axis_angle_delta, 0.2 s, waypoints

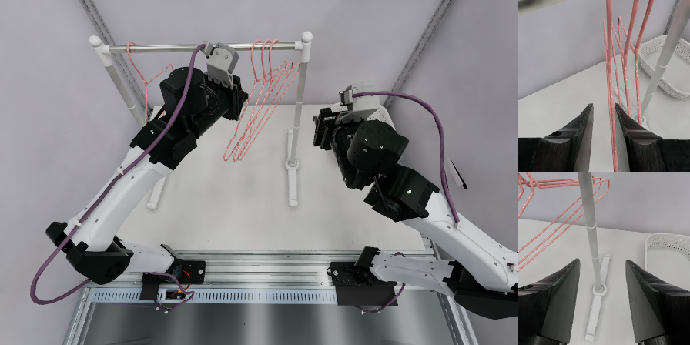R 276 -135 439, 99 14 -2, 14 -99 2, 46. L 354 67 441, 86 -49 -12, -50 -87 -2, 20. Camera -121 11 851, 51 2 -86, 1 -100 -2

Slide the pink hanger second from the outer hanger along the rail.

right position: 0.0 0.0 0.0; gripper: 4.7
left position: 0.3 -0.3 1.1; rotation: -0.86 -0.51 0.03 2.0; gripper: 1.9
